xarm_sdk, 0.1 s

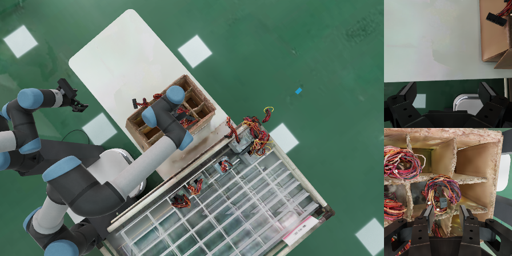R 670 -34 199, -35 0 -94, -94 1 35, 36. L 417 280 273, 35 1 -94, 0 -100 -1, 85. Camera 666 -266 1469, 7 8 -99, 78 -62 0
right.set_servo_cartesian([670.0, -33.6, 199.0, 159.7, -0.1, -90.5])
right.set_gripper_position(361)
left.set_servo_cartesian([416.9, 279.8, 273.1, -179.6, -20.2, -0.3])
left.set_gripper_position(849)

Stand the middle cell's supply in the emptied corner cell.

right.set_servo_cartesian([666.1, -34.3, 181.2, 159.6, -0.1, -90.6])
right.set_gripper_position(763)
left.set_servo_cartesian([417.0, 279.7, 272.9, -179.6, -20.2, -0.3])
